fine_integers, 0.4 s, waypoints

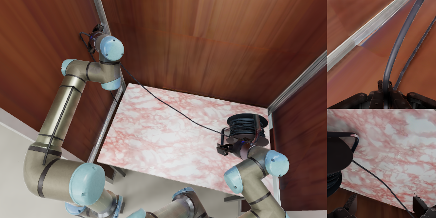R 396 -336 339, 47 30 -83, -53 85 0, 87. L 667 382 613, 60 68 -42, -74 27 -62, 7. Camera 40 -106 1181, 49 11 -87, 22 -98 0
39619,-33563,33949,-7060,24663,2182,8653,66735,38217,61251,-14311,13970,642,706

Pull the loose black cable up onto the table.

39621,-33581,33927,-7104,24761,2146,8627,65251,38270,68498,-14443,10460,-2268,0
